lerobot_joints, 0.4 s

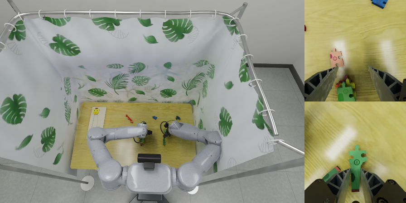R joints -10 -42 -28 -100 95 41 -17, 392 -141 36, 18 15 -97, 68 -73 1, 15. L joints 22 -54 11 -104 -132 15 65, 382 61 53, 28 -3 -96, -11 -99 0, 55. Camera -84 -14 1407, 50 1 -87, 3 -100 0
{"right_j1.pos": -10.0, "right_j2.pos": -42.3, "right_j3.pos": -27.9, "right_j4.pos": -100.1, "right_j5.pos": 94.8, "right_j6.pos": 41.0, "right_j7.pos": -17.4, "right_grip.pos": 19, "left_j1.pos": 22.3, "left_j2.pos": -54.1, "left_j3.pos": 11.3, "left_j4.pos": -104.3, "left_j5.pos": -132.1, "left_j6.pos": 15.1, "left_j7.pos": 65.2, "left_grip.pos": 71}

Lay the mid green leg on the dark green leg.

{"right_j1.pos": -12.6, "right_j2.pos": -40.2, "right_j3.pos": -25.0, "right_j4.pos": -105.1, "right_j5.pos": 106.1, "right_j6.pos": 38.2, "right_j7.pos": -30.4, "right_grip.pos": 9, "left_j1.pos": 20.1, "left_j2.pos": -59.6, "left_j3.pos": 10.9, "left_j4.pos": -94.7, "left_j5.pos": -131.4, "left_j6.pos": 23.5, "left_j7.pos": 60.1, "left_grip.pos": 71}
